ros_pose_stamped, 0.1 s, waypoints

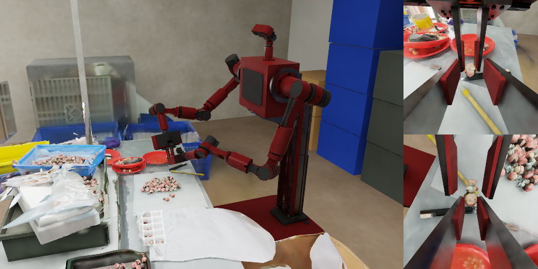R 529 -63 71, -10 40 -91, 95 32 4, 16. L 519 -35 82, 23 -87 -43, -97 -25 0, 30. Camera 989 1676 868, -32 -88 -34, -94 34 0
right_pose: {position: {x: 0.5289, y: -0.0625, z: 0.0711}, orientation: {x: -0.566, y: -0.797, z: -0.138, w: 0.161}}
right_gripper: {position: 0.0164}
left_pose: {position: {x: 0.5188, y: -0.0353, z: 0.0818}, orientation: {x: 0.670, y: -0.516, z: 0.423, w: 0.326}}
left_gripper: {position: 0.0301}

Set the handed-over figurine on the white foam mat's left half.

right_pose: {position: {x: 0.5289, y: -0.0634, z: 0.0714}, orientation: {x: -0.566, y: -0.797, z: -0.138, w: 0.161}}
right_gripper: {position: 0.0012}
left_pose: {position: {x: 0.5186, y: -0.0347, z: 0.0811}, orientation: {x: 0.669, y: -0.516, z: 0.424, w: 0.326}}
left_gripper: {position: 0.0229}
